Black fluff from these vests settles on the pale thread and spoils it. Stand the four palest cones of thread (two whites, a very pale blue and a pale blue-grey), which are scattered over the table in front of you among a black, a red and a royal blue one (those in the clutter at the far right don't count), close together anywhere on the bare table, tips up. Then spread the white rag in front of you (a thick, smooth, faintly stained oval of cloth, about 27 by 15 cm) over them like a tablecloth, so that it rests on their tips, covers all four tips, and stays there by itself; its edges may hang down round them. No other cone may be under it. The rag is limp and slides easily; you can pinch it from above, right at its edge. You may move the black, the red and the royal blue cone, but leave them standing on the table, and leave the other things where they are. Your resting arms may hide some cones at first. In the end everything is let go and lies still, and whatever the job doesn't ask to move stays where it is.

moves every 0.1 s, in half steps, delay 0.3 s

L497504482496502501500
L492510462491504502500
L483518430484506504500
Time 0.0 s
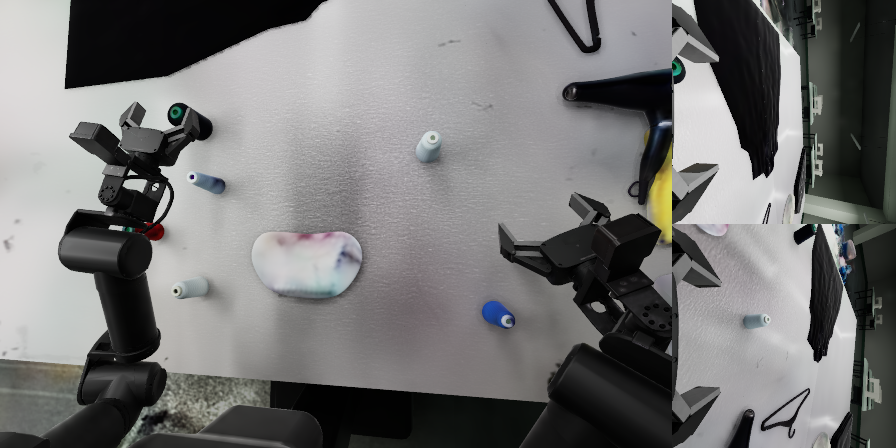C580 R558643268468557575592500539107e543631153 L399641321516524596599501484107e383643185

L479524408480508504500e436486435
L474526390477510506494e427478422
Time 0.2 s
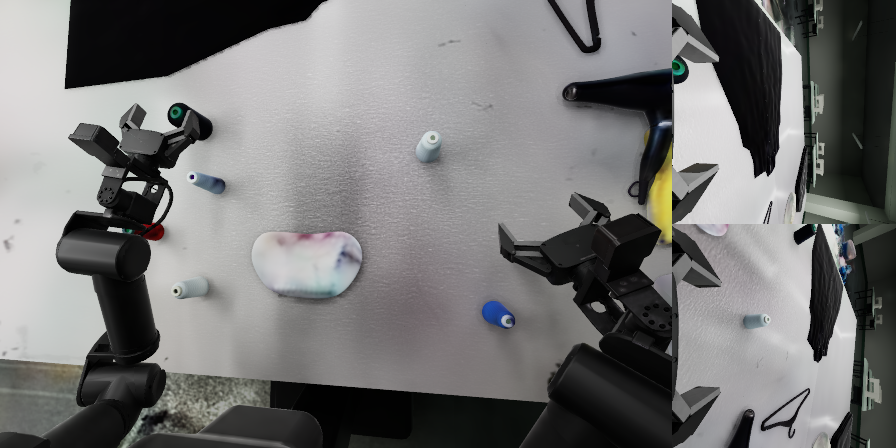C580 R558643268468557575592500539107e543631153 L398642318517526595598501482107e381643183

L471530381474512509494
L472532375474514509492
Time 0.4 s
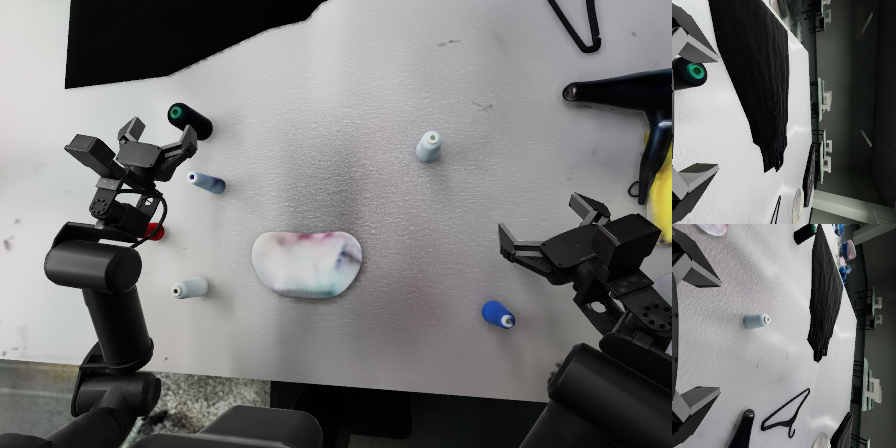C580 R558643268468557575592500539107e543631153 L397644309520533592598500479107e376641177

L470530376474514509500
L470534376474512509495
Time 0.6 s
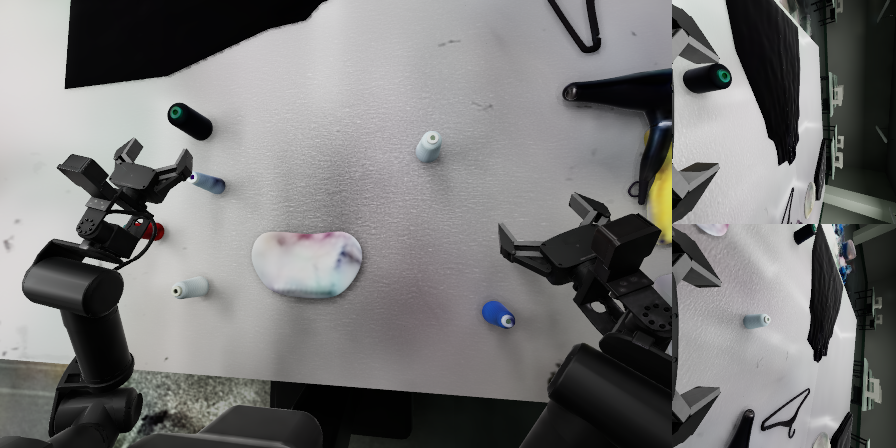C580 R558643268468557575592500539107e543631153 L395647297523542588597500475102e370639169

L469532378476512510500
L470534374474514511495
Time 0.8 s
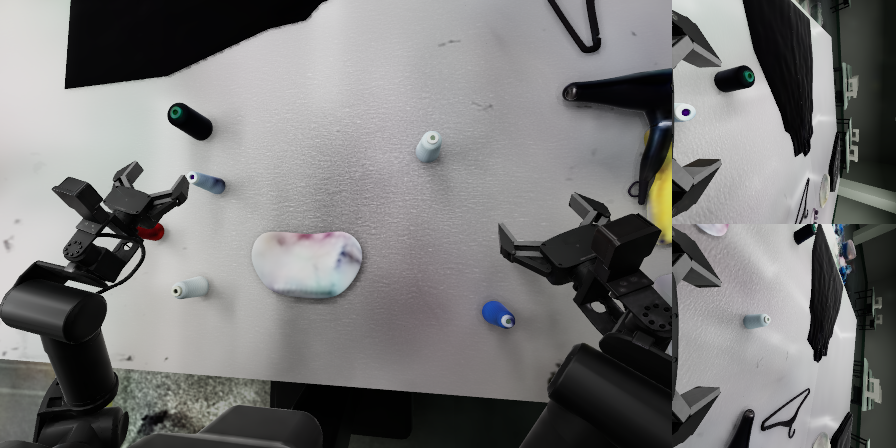C580 R558643268468557575592500539107e543631153 L392650284526551582595500469099e365636160

L470534376473516513500
L470536376473516513494
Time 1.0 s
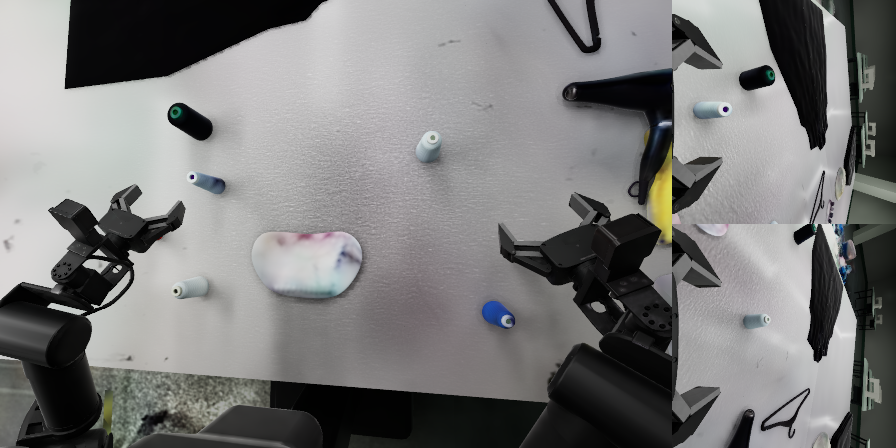C580 R558643268468557575592500539107e543631153 L389653272529558576594500465096e361631151

L468536376473516513500
L469536374475516514494
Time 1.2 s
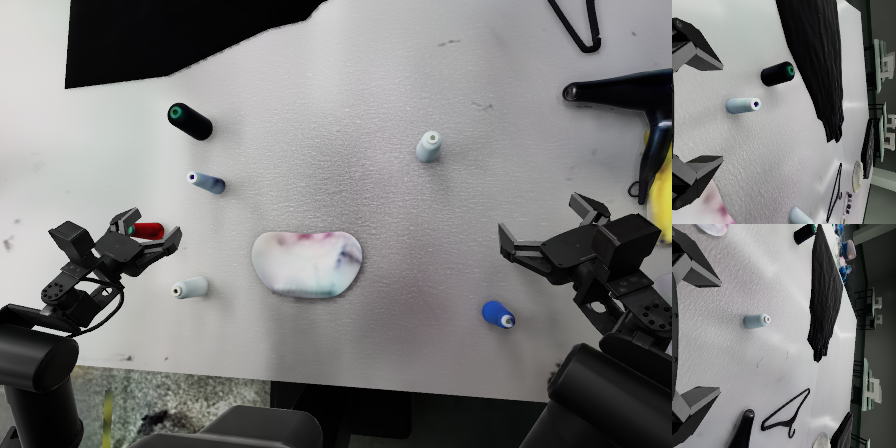C580 R558643268468557575592500539107e543631153 L387656259530566569591501459094e358624143

L469536374475518514500
L473536381475516514495
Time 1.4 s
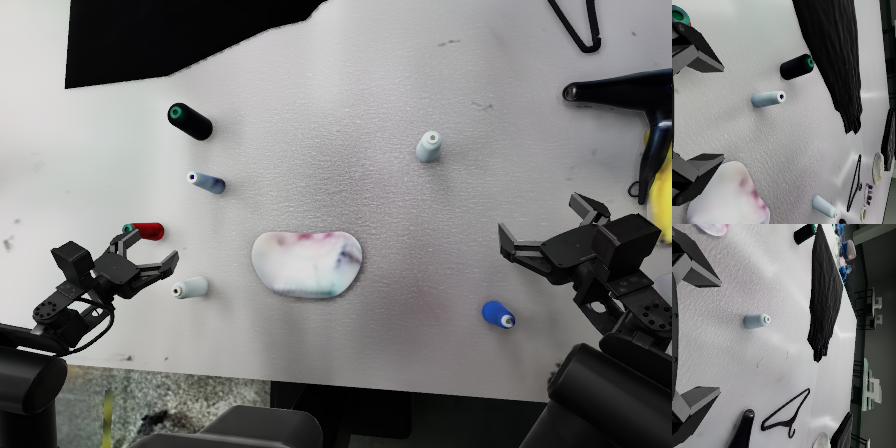C580 R558643268468557575592500539107e543631153 L384660247531573560589500454091e354615135

L474534392479514515500
L482524420485512510500
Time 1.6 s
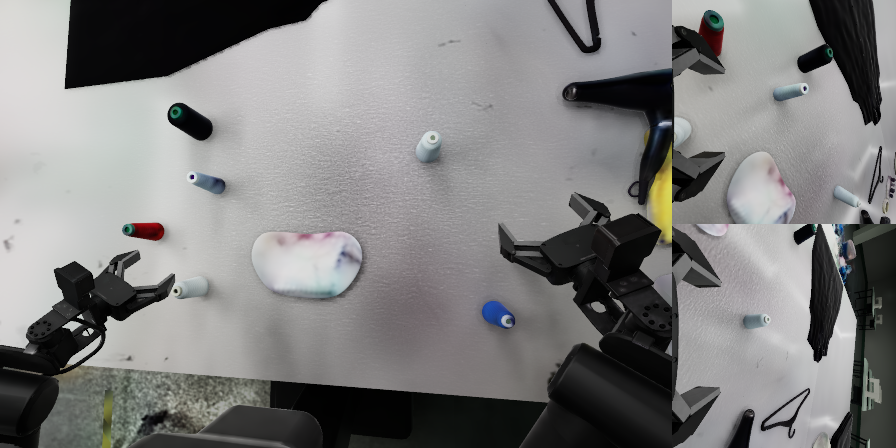C580 R558643268468557575592500539107e543631153 L381663235532579552585500448088e353605127

L488518442488508507500
L493508473493504502500
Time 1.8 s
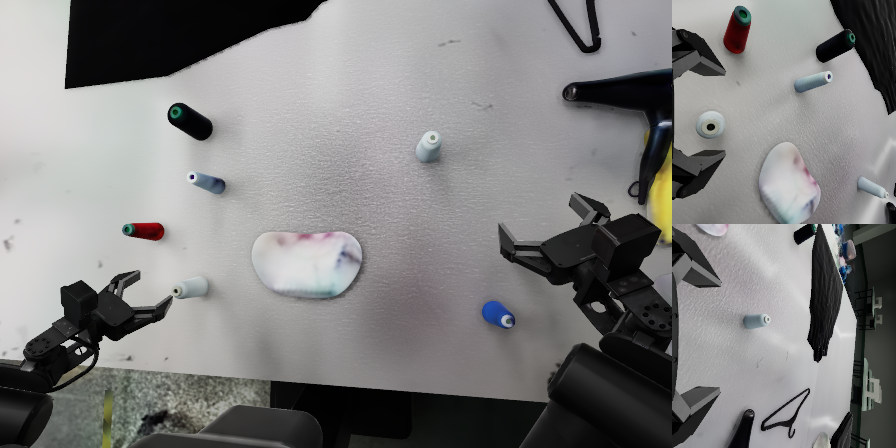C580 R558643268468557575592500539107e543631153 L378666225530584545582501443085e352596122

L499502489
hold
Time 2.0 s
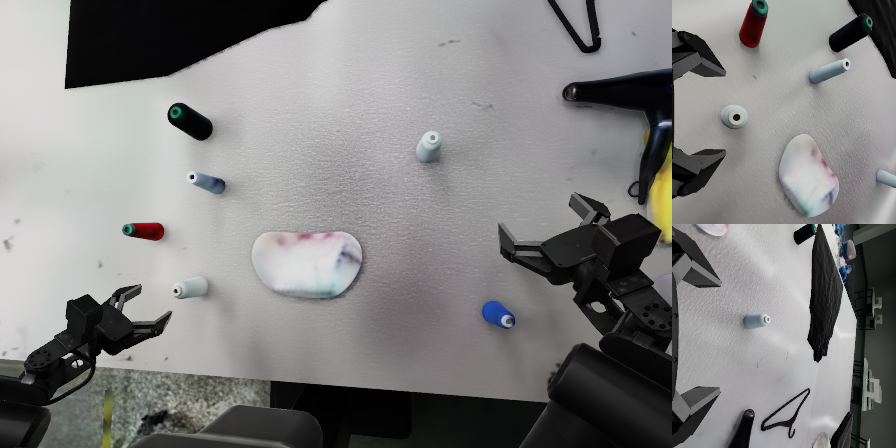C580 R558643268468557575592500539107e543631153 L377668219529587541581501441085e351591120

hold
hold
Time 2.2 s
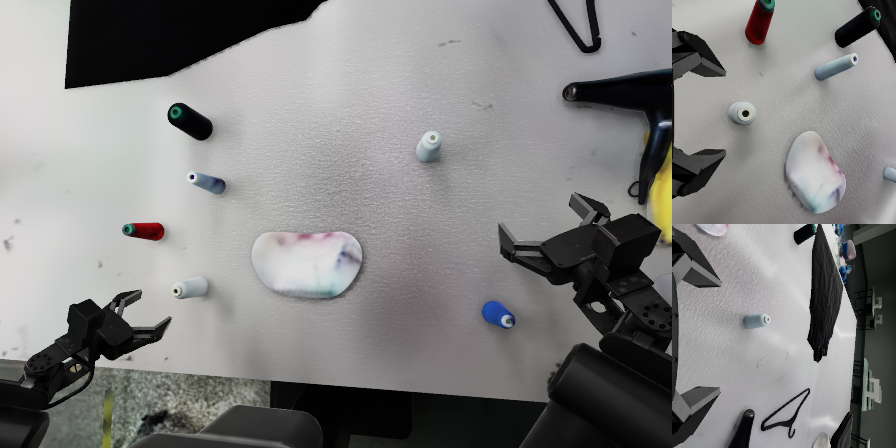C580 R558643268468557575592500539107e543631153 L377668218529587540580500440085e351589119

L506522508500500500493
L513542519500500500493
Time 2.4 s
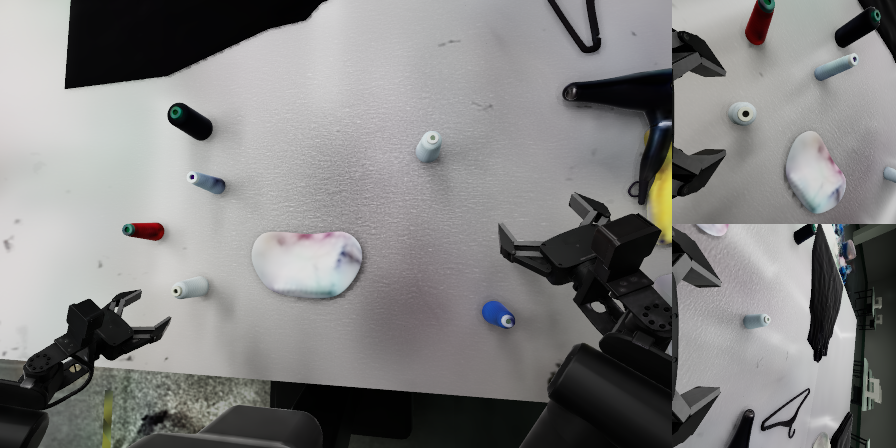C580 R558643268468557575592500539107e543631153 L377668217529587540580500440085e351590120

L525560528500500500485
L529570536500500500488
L525556528501502498489
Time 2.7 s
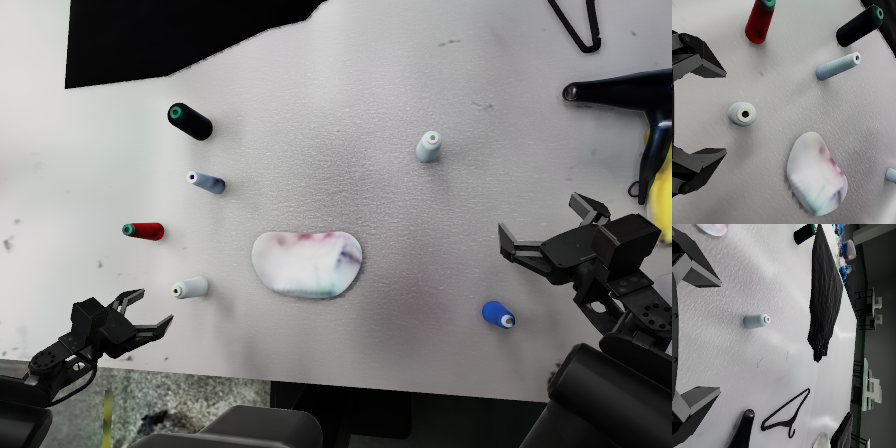C580 R558643268468557575592500539107e543631153 L378672219529587539581500441080e350592122

L517536520502502499494
L507518511502500501460
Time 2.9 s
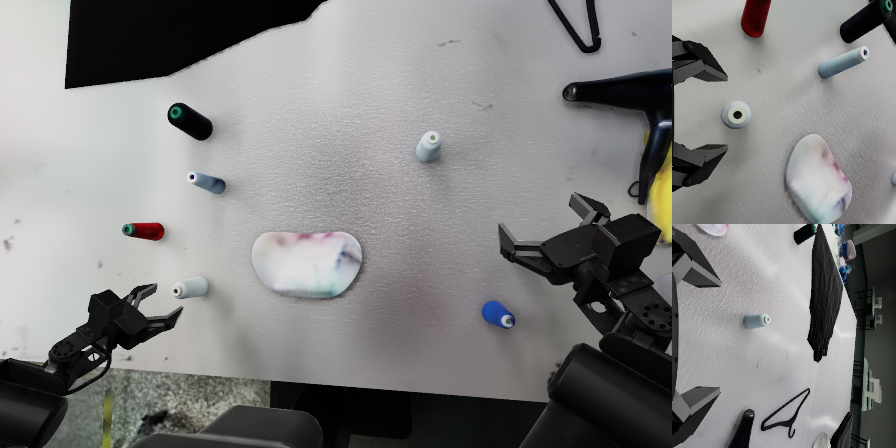C580 R558643268468557575592500539107e543631153 L380680222529587539581500441070e348598126

L503506503500500500460
L501500502500500500460
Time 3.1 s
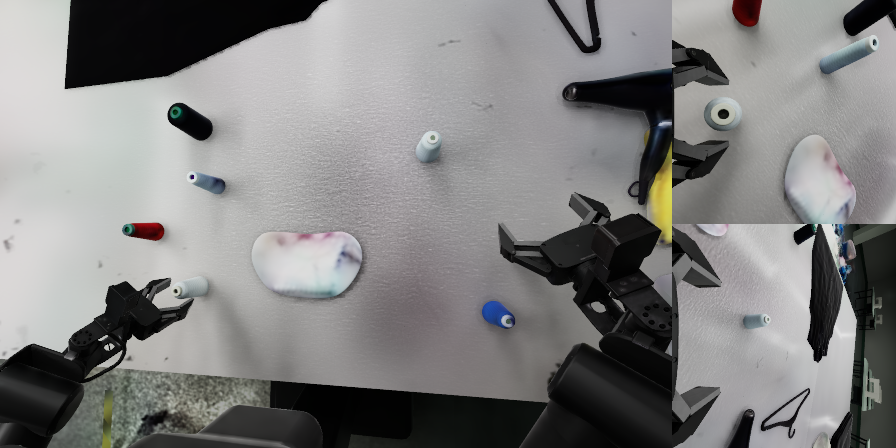C580 R558643268468557575592500539107e543631153 L382683224529587540580500440066e347601129

L499500502500500500460
L499500502500500500460
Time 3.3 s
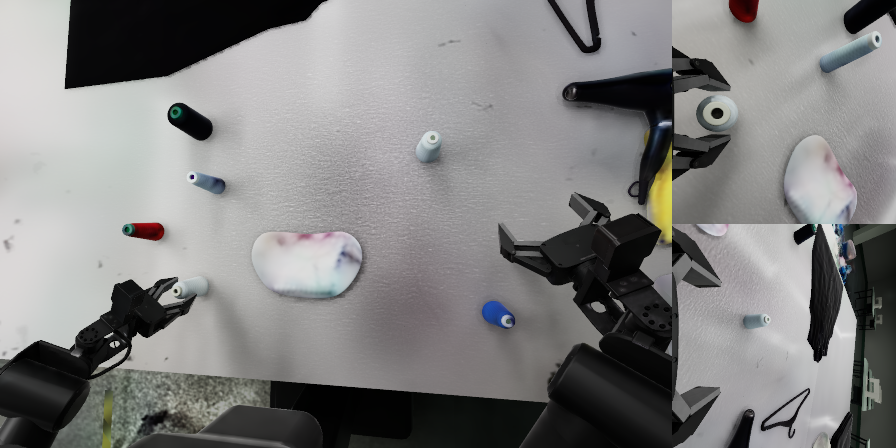C580 R558643268468557575592500539107e543631153 L382684224529587540580500440041e347602129

L499500502500500500460
L499480502
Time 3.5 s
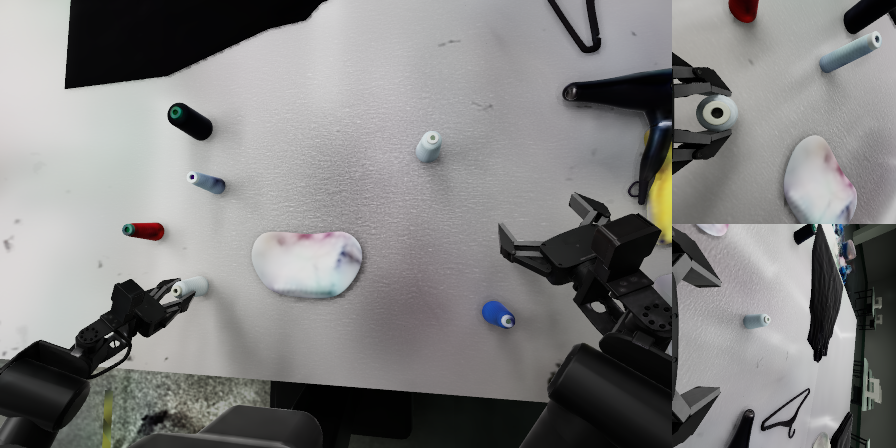C580 R558643268468557575592500539107e543631153 L382684224529587540580500441041e347602130

L500458500
L501448502
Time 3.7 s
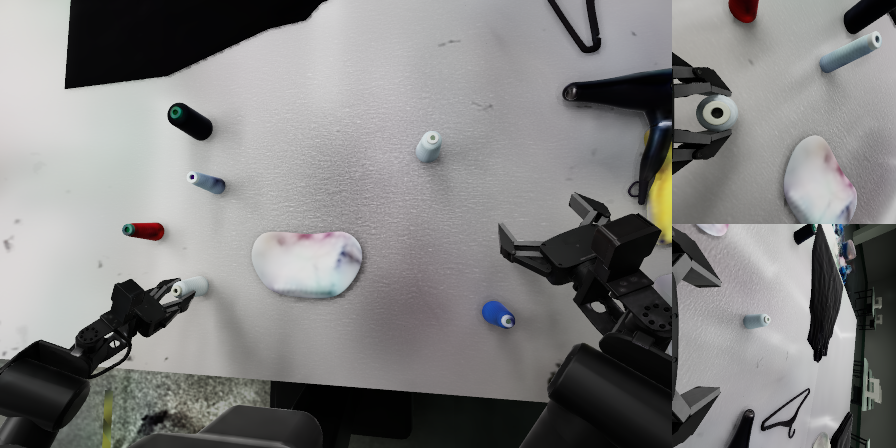C580 R558643268468557575592500539107e543631153 L382684225529587540580500441041e347602130

L500450500
L500470500
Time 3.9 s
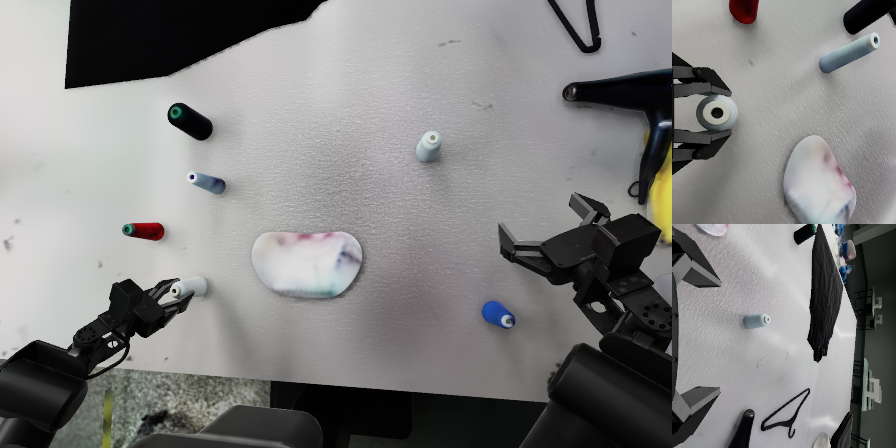C580 R558643268468557575592500539107e543631153 L382680225529587539580500440041e347601129

L500490500
hold
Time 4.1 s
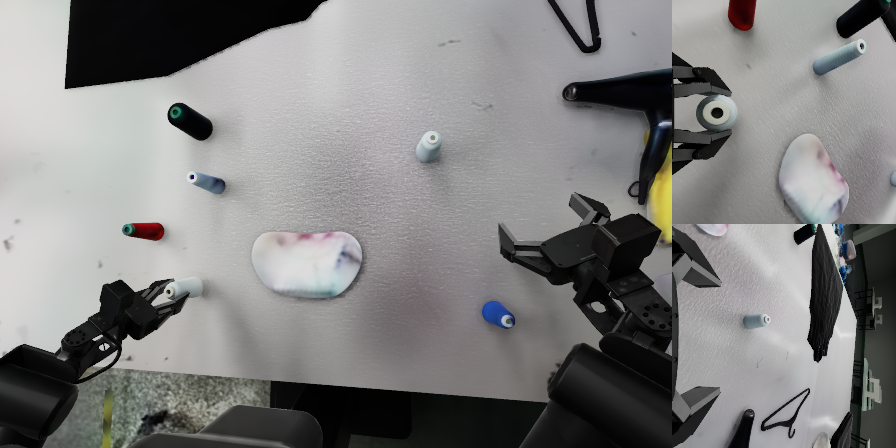C580 R558643268468557575592500539107e543631153 L383675225529587539580500440041e347600128

hold
hold
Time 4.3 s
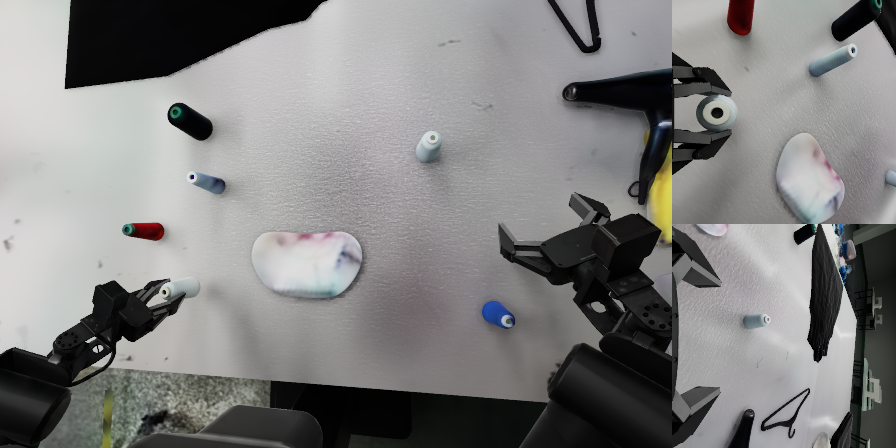C580 R558643268468557575592500539107e543631153 L383674225529587540580500440041e347600128

L508498517500504500490
L514494536500506500490
L528488573502514501490
L540486597502518501490
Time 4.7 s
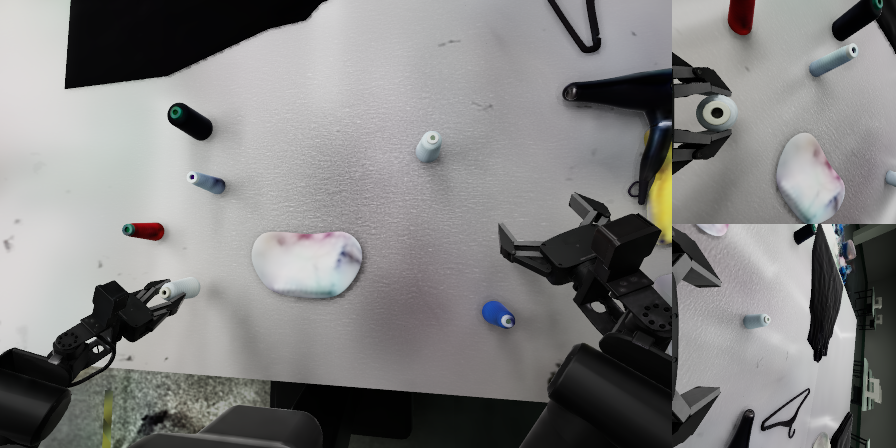C580 R558643268468557575592500539107e543631153 L383674225529587539580500440041e346601130

L550480619504520499490
L556478627504522499490
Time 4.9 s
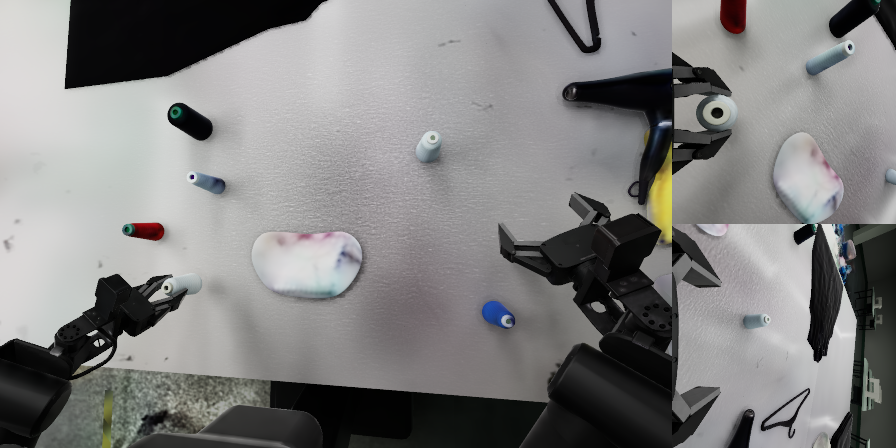C580 R558643268468557575592500539107e543631153 L386674230531588537578499437041e343606138

L558480628506522502490
L561482624504522501490
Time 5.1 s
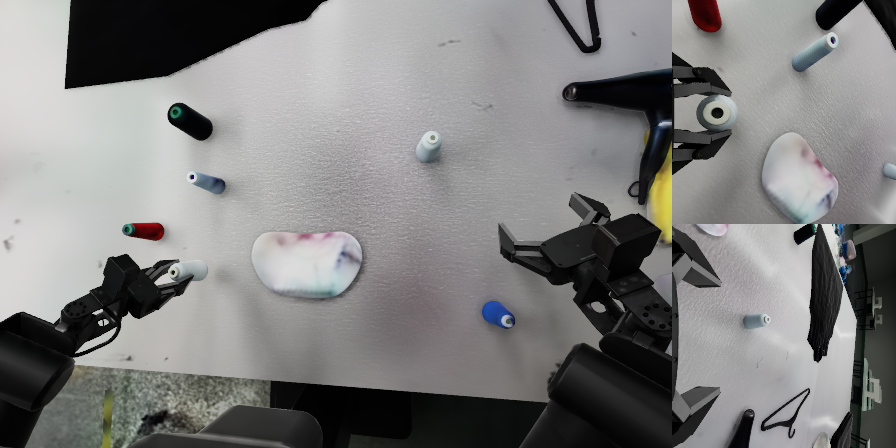C580 R558643268468557575592500539107e543631153 L391673241534588534573498432041e340612153

L562490621502520499490
L558494621504518501490
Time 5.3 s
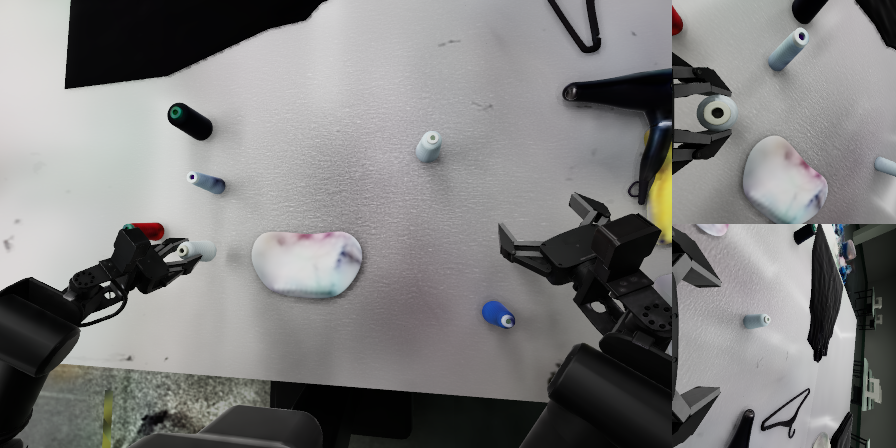C580 R558643268468557575592500539107e543631153 L396671254536587533568500426041e339616169

L548504619504514501490
L541512616502512501490
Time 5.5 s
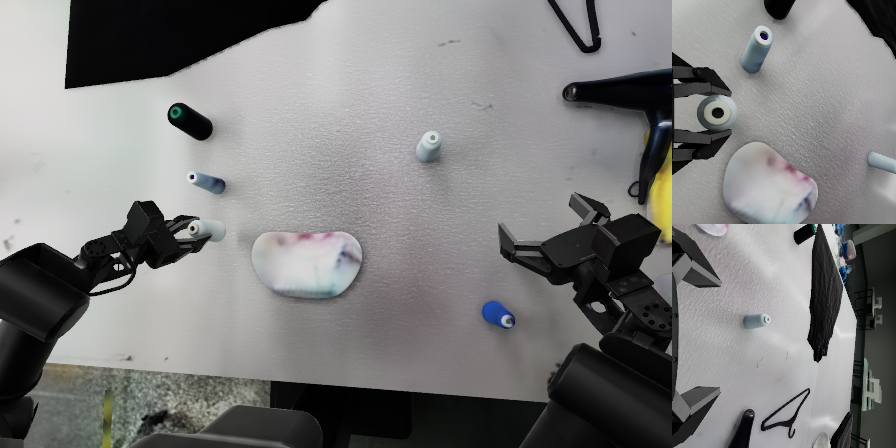C580 R558643268468557575592500539107e543631153 L403671265539587530562499421041e340618184

L525524605502508501490e536488590
L517528599
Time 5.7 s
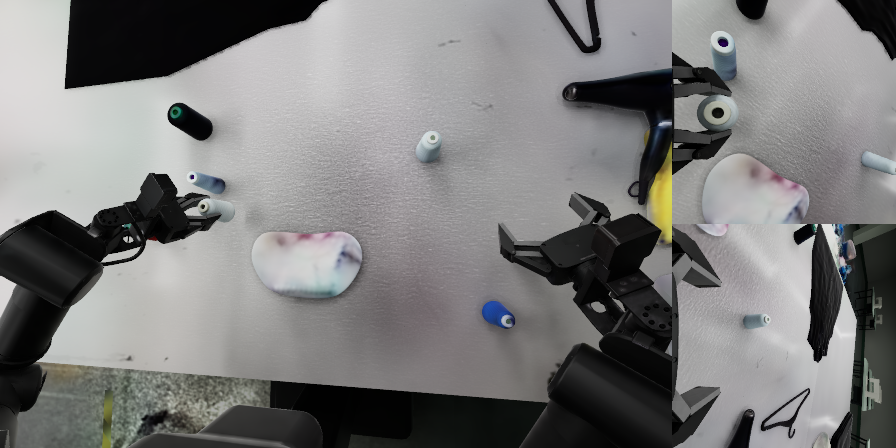C580 R558643268468557575592500539107e543631153 L408671277541587528558500418041e344618196

L505538562
L505542533
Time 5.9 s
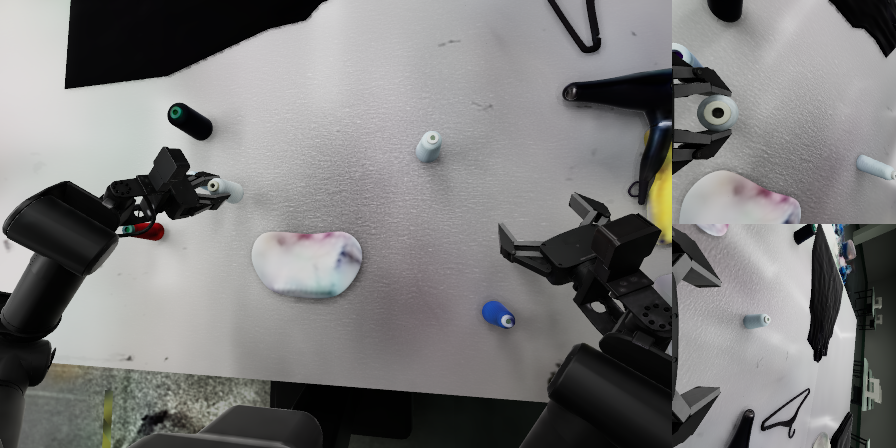C580 R558643268468557575592500539107e543631153 L411674288542587527555500416041e347618205

L501540511
L501530502
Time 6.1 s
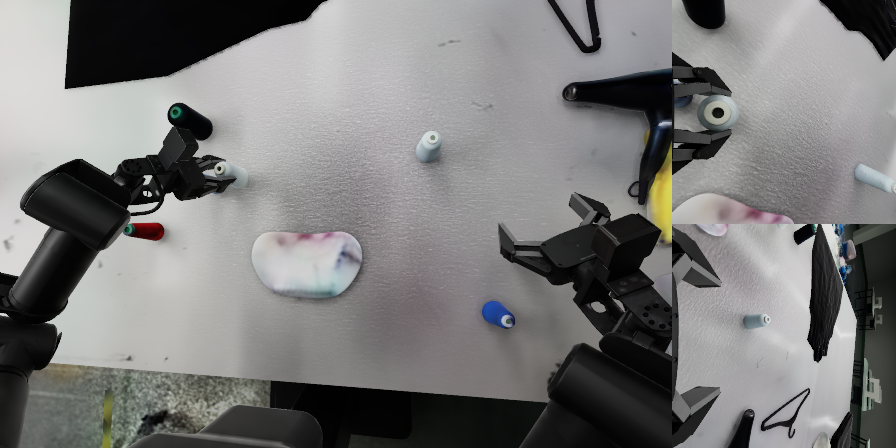C580 R558643268468557575592500539107e543631153 L412677295542586528555501416041e350618210

L500516500499502502514
L501508498498502501513
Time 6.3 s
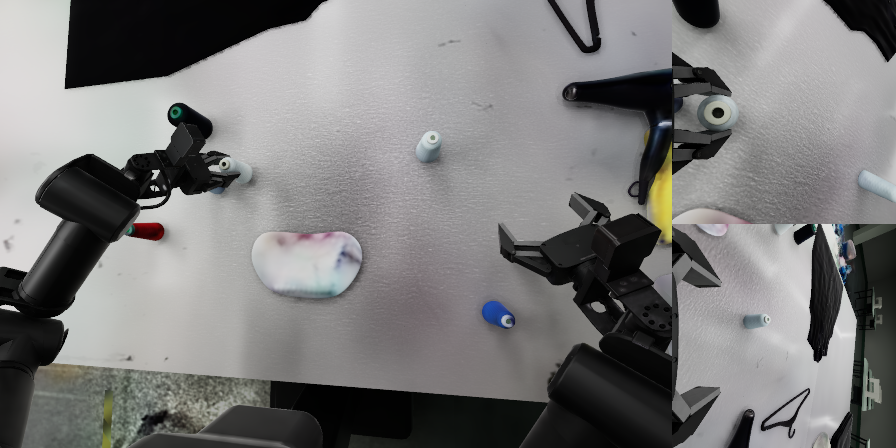C580 R558643268468557575592500539107e543631153 L412682296542587527555500416041e352619211

L501500502500500500511
hold
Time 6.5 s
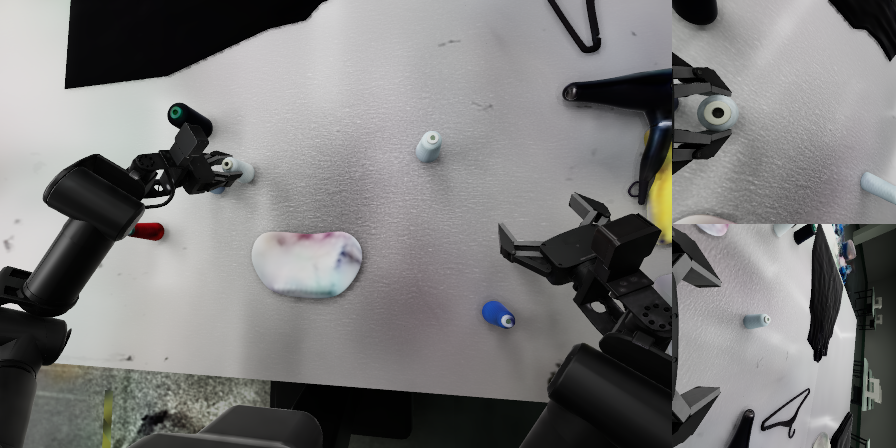C580 R558643268468557575592500539107e543631153 L412684296541587527554500416041e352619211

hold
hold
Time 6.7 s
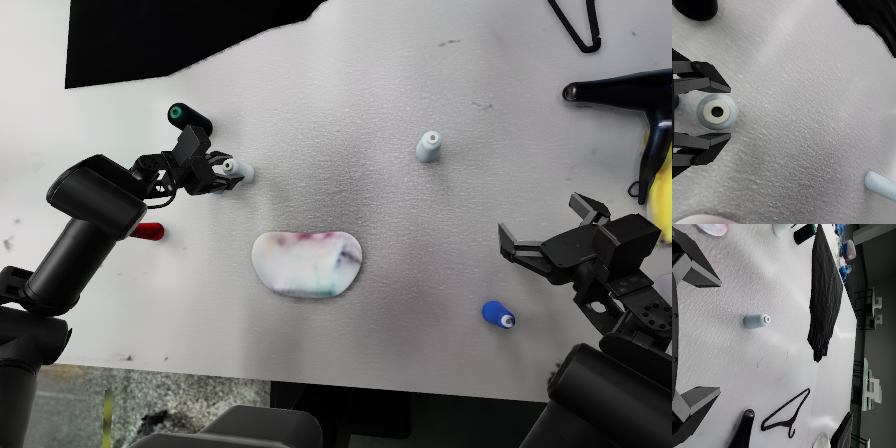C580 R558643268468557575592500539107e543631153 L412684296541587527554500416052e352619212

hold
R508510486498504499500 L491480495
